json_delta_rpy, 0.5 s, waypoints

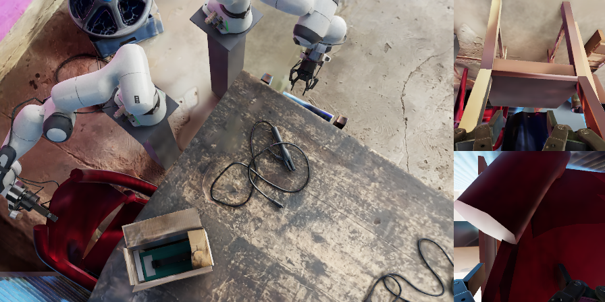R 2 -861 -101, 97 14 -22, -22 -6 -97, 88. L 372 310 -286, 24 -75 -62, 95 31 0, 57. Camera 671 -555 2015, -15 18 -97, 75 66 0

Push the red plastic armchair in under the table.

{"right": {"position": {"x": 34.0, "y": 16.5, "z": -13.7}, "rotation": {"roll": 1.0, "pitch": 0.0, "yaw": 1.4}}, "left": {"position": {"x": 0.0, "y": 0.1, "z": 0.0}, "rotation": {"roll": 0.0, "pitch": -0.1, "yaw": 0.0}}}
